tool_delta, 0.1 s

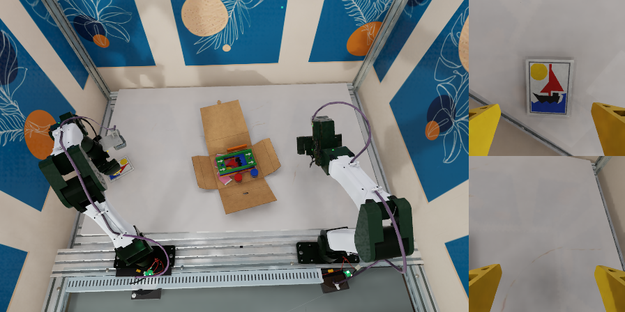R 283 817 533, 17 70 70, 98 -19 -5, 93. L -483 879 501, 15 97 16, 61 4 -79, 92. Camera 956, -2 86 50, 100 2 0

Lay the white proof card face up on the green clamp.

R500500500500500500501 L489505522495495502501
